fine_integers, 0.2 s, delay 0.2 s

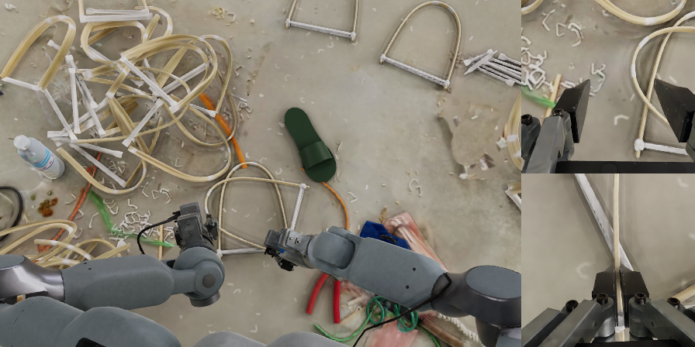R 305 131 29, -2 45 -89, 100 4 0, 4. L 294 321 138, 44 31 -84, 57 -82 0, 54. Camera 92 79 1454, 26 10 -96, 36 -93 0
30451,13091,2929,-19156,-20007,-4531,430,29436,32138,13794,-27276,-8610,-8016,5436

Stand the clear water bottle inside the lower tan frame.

30653,12923,2852,-19216,-20141,-4495,0,28183,37243,17580,-27155,-8480,-8407,7053
